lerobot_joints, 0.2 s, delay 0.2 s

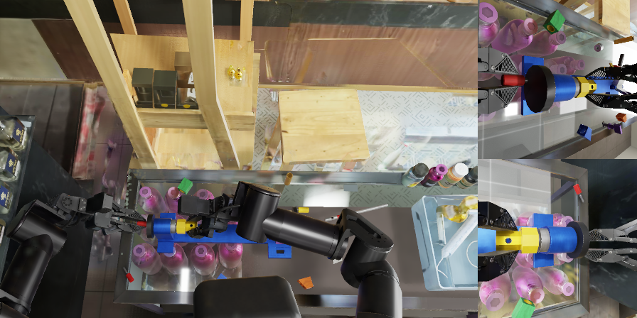R joints -52 -18 75 -102 -22 61 33, 358 131 92, -1 51 -86, 100 0 -1, 28. L joints -14 56 -28 -74 13 -14 -72, 369 291 65, 0 -70 -71, -100 -1 1, 17. Camera 52 12 1342, 39 -1 -92, 2 -100 2
{"right_j1.pos": -52.3, "right_j2.pos": -18.0, "right_j3.pos": 75.0, "right_j4.pos": -101.6, "right_j5.pos": -22.3, "right_j6.pos": 61.2, "right_j7.pos": 33.0, "right_grip.pos": 27, "left_j1.pos": -13.7, "left_j2.pos": 56.0, "left_j3.pos": -28.1, "left_j4.pos": -74.5, "left_j5.pos": 12.6, "left_j6.pos": -14.4, "left_j7.pos": -71.7, "left_grip.pos": 17}

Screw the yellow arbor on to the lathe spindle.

{"right_j1.pos": -52.3, "right_j2.pos": -17.9, "right_j3.pos": 75.0, "right_j4.pos": -101.5, "right_j5.pos": -22.3, "right_j6.pos": 61.2, "right_j7.pos": 33.0, "right_grip.pos": 0, "left_j1.pos": -14.5, "left_j2.pos": 55.6, "left_j3.pos": -28.0, "left_j4.pos": -73.9, "left_j5.pos": 12.7, "left_j6.pos": -14.8, "left_j7.pos": -72.0, "left_grip.pos": 0}
